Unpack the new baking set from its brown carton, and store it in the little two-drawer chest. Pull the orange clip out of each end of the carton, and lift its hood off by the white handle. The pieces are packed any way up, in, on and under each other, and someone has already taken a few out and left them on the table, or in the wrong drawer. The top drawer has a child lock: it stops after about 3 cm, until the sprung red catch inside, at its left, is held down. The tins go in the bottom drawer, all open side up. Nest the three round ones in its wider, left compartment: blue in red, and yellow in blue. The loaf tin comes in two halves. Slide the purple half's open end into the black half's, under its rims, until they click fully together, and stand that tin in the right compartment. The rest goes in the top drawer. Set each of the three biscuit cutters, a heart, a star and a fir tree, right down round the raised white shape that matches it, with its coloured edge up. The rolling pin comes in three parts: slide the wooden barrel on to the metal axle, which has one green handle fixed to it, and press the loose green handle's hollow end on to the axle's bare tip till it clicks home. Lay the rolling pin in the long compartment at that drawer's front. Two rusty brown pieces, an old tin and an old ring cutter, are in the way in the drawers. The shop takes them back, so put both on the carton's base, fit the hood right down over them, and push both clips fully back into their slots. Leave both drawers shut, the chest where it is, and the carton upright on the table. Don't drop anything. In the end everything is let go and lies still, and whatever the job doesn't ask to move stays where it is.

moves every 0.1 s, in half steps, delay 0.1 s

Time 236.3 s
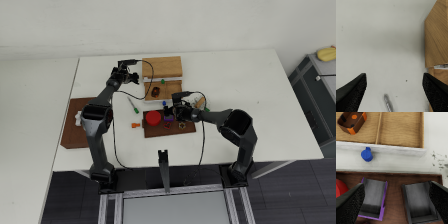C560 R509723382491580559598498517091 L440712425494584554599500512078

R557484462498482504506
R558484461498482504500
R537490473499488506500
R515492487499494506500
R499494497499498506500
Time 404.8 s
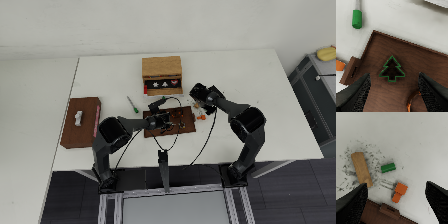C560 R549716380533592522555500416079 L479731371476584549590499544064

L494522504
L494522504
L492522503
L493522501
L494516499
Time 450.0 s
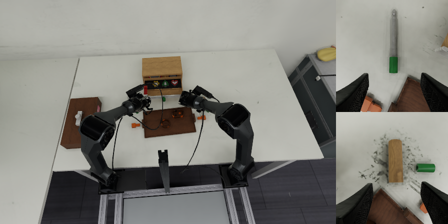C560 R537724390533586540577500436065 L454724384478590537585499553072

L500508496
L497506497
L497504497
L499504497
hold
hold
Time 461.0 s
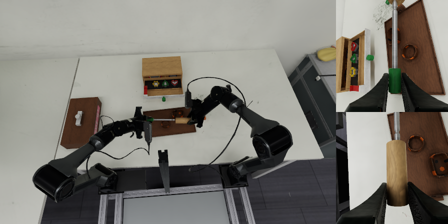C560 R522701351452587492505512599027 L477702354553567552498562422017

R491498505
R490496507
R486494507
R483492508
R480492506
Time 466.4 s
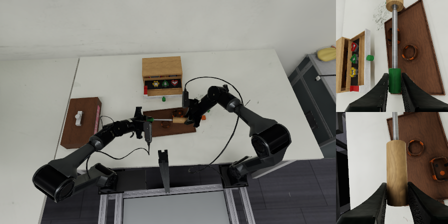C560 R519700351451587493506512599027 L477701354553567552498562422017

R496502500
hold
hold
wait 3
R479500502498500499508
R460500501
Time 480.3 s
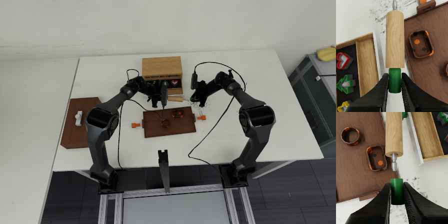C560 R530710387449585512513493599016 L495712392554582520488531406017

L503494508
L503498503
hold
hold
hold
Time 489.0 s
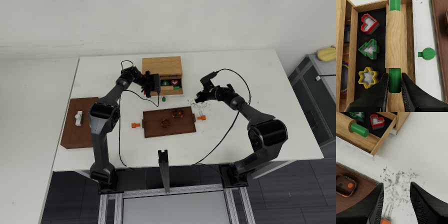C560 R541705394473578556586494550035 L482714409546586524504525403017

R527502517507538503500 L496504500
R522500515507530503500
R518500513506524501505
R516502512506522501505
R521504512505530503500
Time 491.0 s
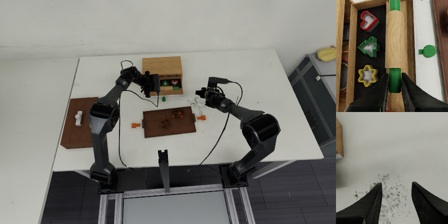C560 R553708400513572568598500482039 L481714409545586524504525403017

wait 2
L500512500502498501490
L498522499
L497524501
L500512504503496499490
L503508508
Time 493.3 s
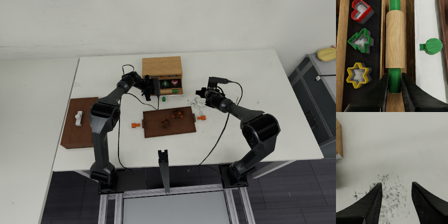C560 R553709400513572568598500481039 L480722409544586525506525403019

R408508490500490500500 L500500500500500500509
R399506489500488500500
R404506489500490500500 L501474498
R408506490500490500500 L501448498
R408506489499490502500 L484434491500494500500
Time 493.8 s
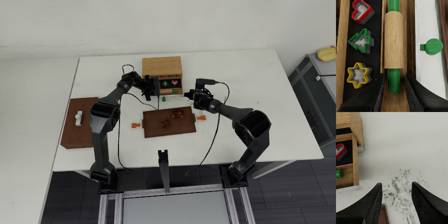C560 R536710398509572569599500488039 L480721409544586526506525403028

R408508489499490502500 L466428482501486498500
R407508486499490502500 L443446471500474496507
R406508485499490502500 L422470464496466494507
R406508485499490502500 L412484462496462494508
R407508486499490502500 L412486462497460492505
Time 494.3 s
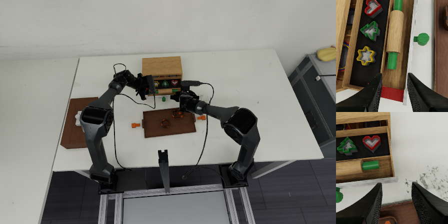C560 R515711397502571570600500497039 L470712403542585531522523405036

R407508486497492501500 L412484462500458491506
R408508484497490501500 L412484462500458491500
R403508482498490499500 L410486461500458491506
R400508483498488499500 L411486459500458491500
R430506485499490497500 L413488460500458491506
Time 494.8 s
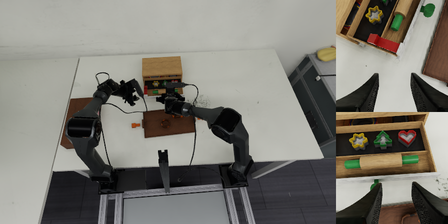C560 R496713395498571570600501502039 L451710394536584540548520415045

R464504488499494497500 L415488461500460491500
R489502491 L415488461500460491505
R498502495 L413490460500460491500
R495502496 L411490459498460490506
R495502496 L410492456498458490500
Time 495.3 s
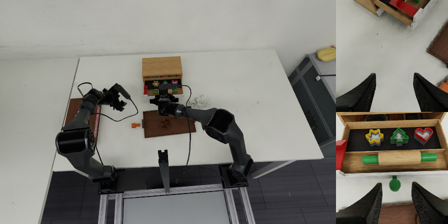C560 R492713394497572570600500504039 L435709387529583548569516429053

R495500496 L411492454498458490506
R497500497 L412494453498458490500
L414494453498460490505
L415494454498462490500
L418494453498462490505
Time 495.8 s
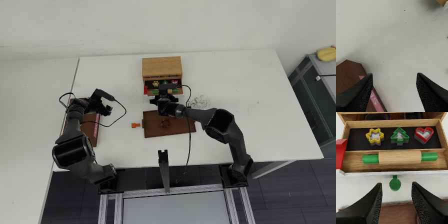C560 R491713394497572570600500505039 L415708379518582554587512453061

L421496452496462489500
L422496453496462489500
L422496453496464489500
L423496451498464490500
L425496452498464490500
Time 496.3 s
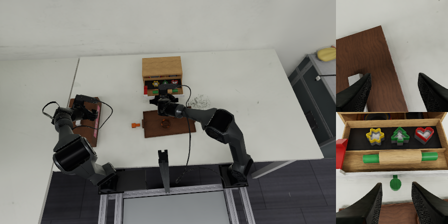C560 R491713394497572570600500505039 L395708369506582557598506481065

L419496452499460488500
L413496449497456488500
L441496466498470490500
L470496484499484493500
L493498497
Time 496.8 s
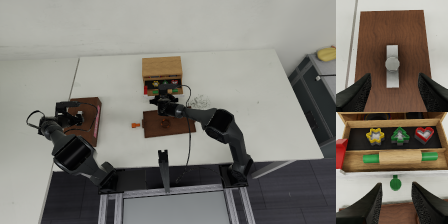C560 R491713394497572570600500505039 L381707361496582557600501505065

hold
hold
hold
hold
hold
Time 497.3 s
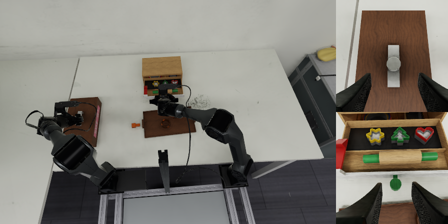C560 R491713394497572570600500505039 L381707361497583556600500506065

hold
hold
R498522508
R499544517
R497558525499500502495
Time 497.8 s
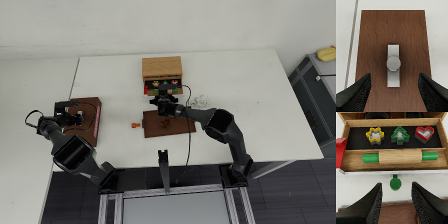C560 R491716394498572569600498505039 L381707361497583556600500506065

R496562533501500503495
R497540549
R496518562
R494498579
R493494587
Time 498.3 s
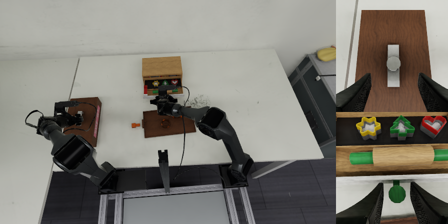C560 R491724402499572569600498504036 L381707361497583556600500506065

R494494574
R495494577
R495494577
R500494572
R504494563
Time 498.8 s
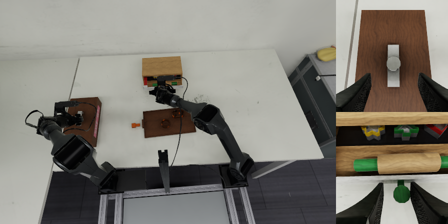C560 R489724417497572569600500505036 L381707361497583556600500506065

R505496555
R506496549
R507496543
R508496535
R508496530
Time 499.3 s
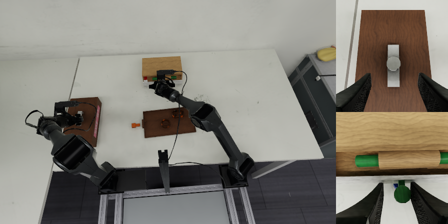C560 R488724426497573569600500505036 L381707361497583556600500506065

R509498528502500501500
R509496528
R509496528
R508496526
R509498519
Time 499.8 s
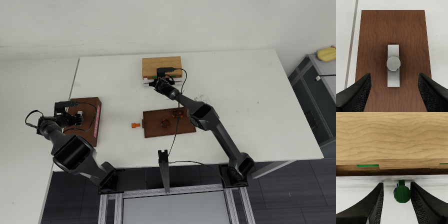C560 R488724430496573569600500506036 L381707361497583556600500506065

R509498513
R508498510
R508498510
R508498510
R509498509
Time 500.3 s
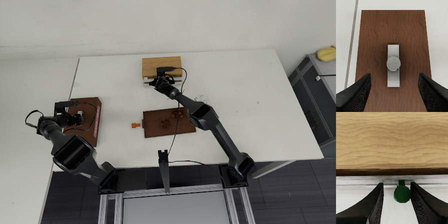C560 R488724431496573569600500506036 L381707361497583556600500506065

R507498508
R504498506
R505498504
R505498504
R503498503
R503498503
R503498503
R503498503
R503498503
R503498503
R503498503
R503498503
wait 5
R502500496502500501521 L499520513500500500491
R502500490502500501521 L495540524500500500491
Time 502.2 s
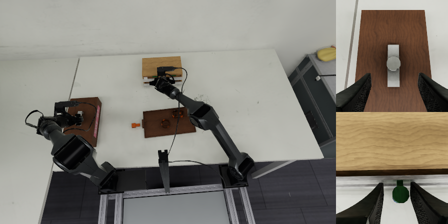C560 R488724431496573569600500506045 L381708361498583556600499506061

R505486476500502500511 L495548531500500500482
R504474467 L498544528502500501486
R494470460 L502534519500500500492
R482470454 L503526512
R475478453 L503520508
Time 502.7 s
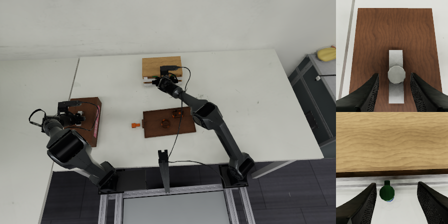C560 R493720430498572570600500504055 L379714366498583556600499505043

R471484453 L504518506
R468488454 L504516506
R468490454 L505514504
R470490455 L505514504
R472490456 L505514504
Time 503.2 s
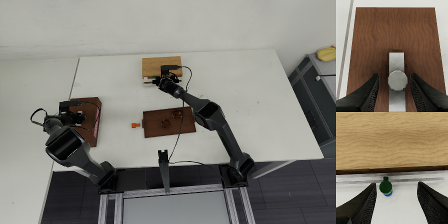C560 R494716427497571570600500503055 L379717368498583556600499506043

R472490456 L505514503
R472496461 L504512500
R472500465 L504510500
R473502468 L505508498
R473504468 L505508498
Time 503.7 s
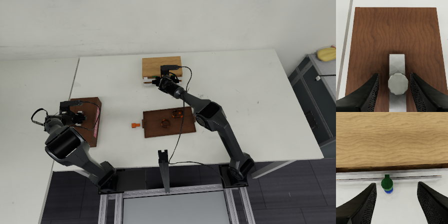C560 R493715426497571570600501503055 L379718368498583556600499506043

R473504468 L505508498
R473504468 L505508498
R479504473 L505506498
R491502482 L503504497
R499502493
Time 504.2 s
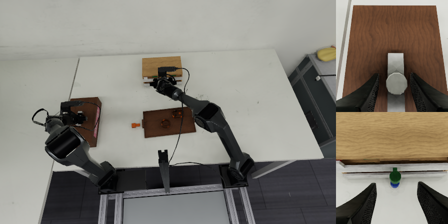C560 R489715422496572570600500506055 L380719368498583556600499506043

hold
hold
hold
hold
L500498500502500501460
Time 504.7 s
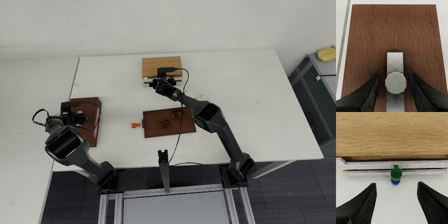C560 R490715422496572569600500505055 L380719368498583556600499506043

L500498500502500501460
L500498500500500500473
L500498500500500500477
L500498500500500500477
L498498499500500500477
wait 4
R512500484498494499500 L510488502500504500490
R525502470498488499500 L519476502500508500490
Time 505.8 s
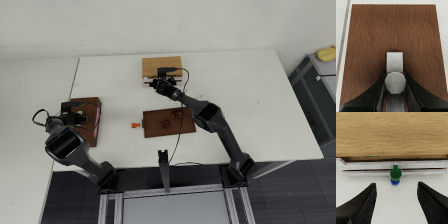C560 R490715421497572569600499505055 L380719368498583556600499506024

R535502459498482499500 L526466501500510500490
R533498458500478500500 L531456503502514501490
R540498448501474498500 L556450508504522502490
R548498439501468498500 L576448511504530502490
R553498432499466497500 L594450510504536502490
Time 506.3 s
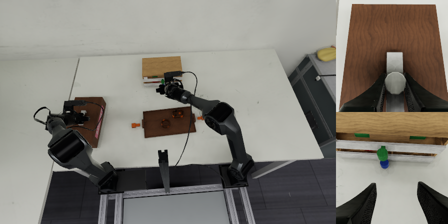C560 R500716410489575565598499517055 L389713367505584555600499493024

R556498431500464496500 L600458507504538502490
R554500430500464496500 L601464505503536499490
R553502428499464497500 L604470504503536499490
R552502425498464499500 L605474502501536498490
R554500426498464499500 L603478501501536498490
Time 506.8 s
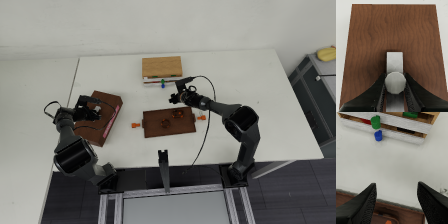C560 R513715397478577560593497537055 L407707369518583553595499469024

R544500439500470500500 L586482500501528498490
R533500452500474500500 L568484501500522500490
R527498460503478499500 L555486499502518501490
R526498463503480499500 L550486501503516499490
R526500463503482499500 L552486502503516499490
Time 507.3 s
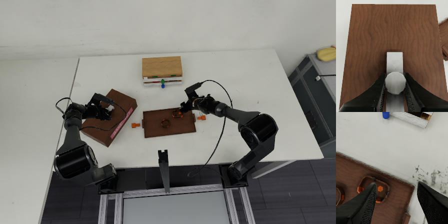C560 R523715384468579553584498554055 L424705369528584547587499450024

R528500464503482499500 L555488501503516499490
R529500465503482499500 L556486502501518498490
R531500466501482498500 L556486504503518499490
R542502451499478497496 L573484503503524499490
R553506434495472496500 L591482507503530499490
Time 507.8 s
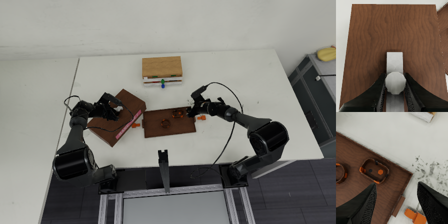C560 R529714377462579549577498564054 L436705368535584542579498438024

R560508422495468496500 L602482508503534499490
R560508418495466496500 L603484510503534499490
R558508417495466496500 L601488509503534499490
R558506417495464496500 L600490509503532499490
R559506415494464495500 L599492510503532497490
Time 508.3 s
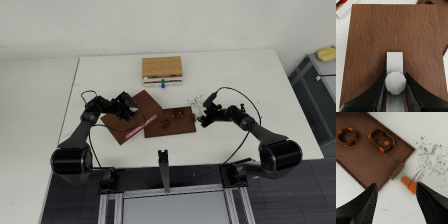C560 R542714363456580540565498576052 L455704367544584532562498421024

R557508414493464497500 L600492513503532497490
R563508406493462497500 L602492514505532498490
R570508400494458495500 L605492516505534498490
R545508426495468496500 L606494514505534498490
R516506455496478498500 L606496514505534498490
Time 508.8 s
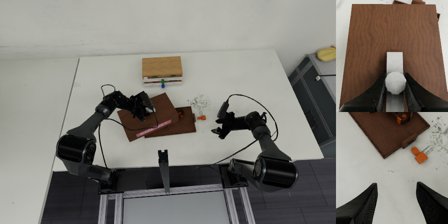C560 R556713348450582527547499588052 L475705367550584520541497409024

R501506478496490500500 L605500511503536497490
R497506488497494501500 L606502509503538497490
R498506490 L592512505503534497490
R498506490 L581520502502528496490
R497504492 L552512502502518496490
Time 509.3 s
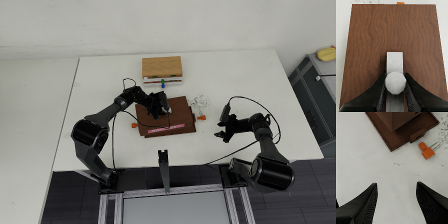C560 R558714344449583524541499591052 L494709369553584508518499402024

R498504495 L529498504503508495490
R499502497 L515488505503502495490
L512484508503500495490
L510484507
L510484507
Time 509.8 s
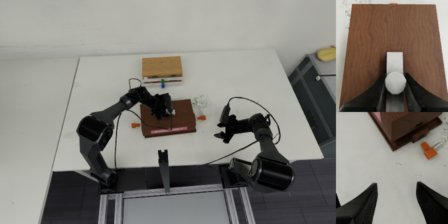C560 R558714343449583523540499592052 L498711368554584505512498401024

L509488504
L505494503
L503496499
hold
hold
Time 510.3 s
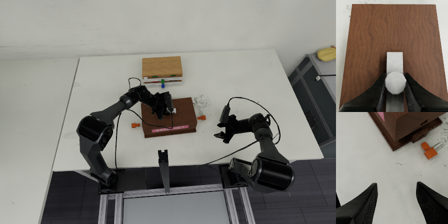C560 R558714343449583523540499592052 L499709369555583506512499401024

hold
L503504497502502501490
L503508497502504501490
L503520497
L501530498
L498532499
L496534500
L496530500
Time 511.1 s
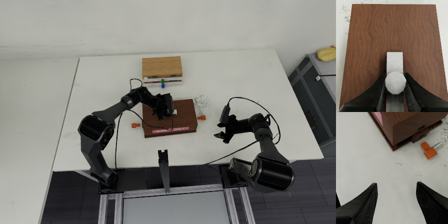C560 R558714343449583523540500592052 L500712368556583505509499400024

L496530500
L496526500
L495528497
L495528497
L494526499
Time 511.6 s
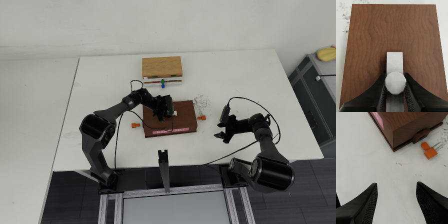C560 R558714343449583523540500592052 L500715369556583505509499400024

L496520500
L496516500
L494512499
L495512497
L495512497
L494512499
L494512499
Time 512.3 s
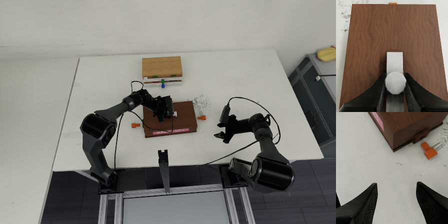C560 R558714343449583523540500592052 L500717369556583505510499400024

L495510497
L496508498
L498504499
hold
hold
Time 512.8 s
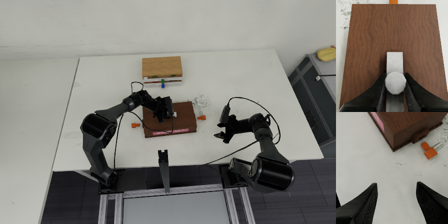C560 R558714343449583523540500592052 L500718369555583505511499401024

R494508522499490493500 L498500499500500500517
R491514544496480485500 L498500499500500500517
R490514564499476478500 L498500499500500500514
R494512574503478475500
R494512574505478476500 L486480498
R493512572502476477500 L471458496
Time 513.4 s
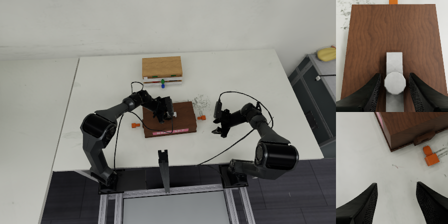C560 R555717351455588511524501597052 L500718369555583505510500401039

R493512572504476478500 L455450492499500502500
R492512574504476478500 L442452491499500506500
R492512574505476476500 L432470490497500512500
R490510575504476478500 L424486489497500516500
R490510575502474477500 L417498488496500518506
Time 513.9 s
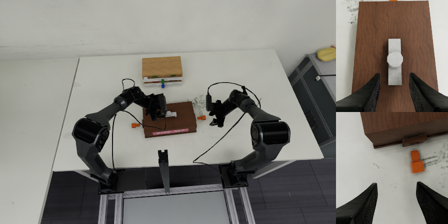C560 R553722365469595501503500600052 L489710368552585505510500400039

R488510574502472477500 L415504485496500518506
R493504549501480483500 L413510484496500518505
R496500527502490490500 L415510485498500519500
R498494510 L415514485497502521500
R497494507 L415516485497502521500
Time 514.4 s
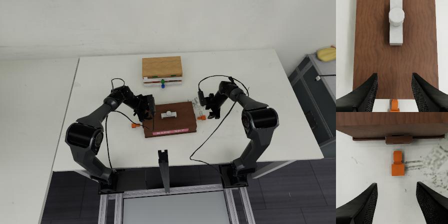C560 R552724373479598497490501599052 L473711367542590505511500401047

R497492507 L417522484497502521500
R496492509 L419524485496502518500
R497494507 L421530485496502518500
R497496505 L421536485498502519500
R499498502 L423546486497502521500
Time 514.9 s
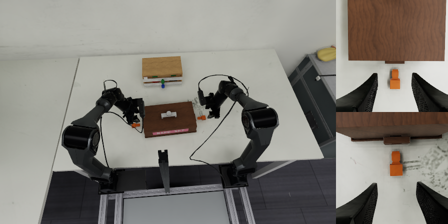C560 R552724374479598498490500600052 L456717364530595502511499401047

L424552489499502522500
L447536495500502515500
L470524497500502509500
L487512499
L495508497
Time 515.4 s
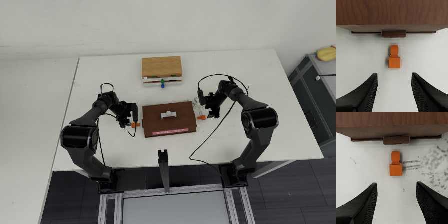C560 R552724374479598498490500600052 L447723363522598502510500401047

L495508497
L495506497
L496506498
L498504499
hold
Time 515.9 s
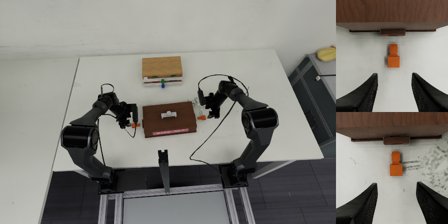C560 R552724374479598498490500600052 L446723363521598501510499400047

hold
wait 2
R495520502500500500491 L504522502
R492538503500500500491 L505540503
R491544500500500500495 L506542501
R493548497 L510538502501498498494
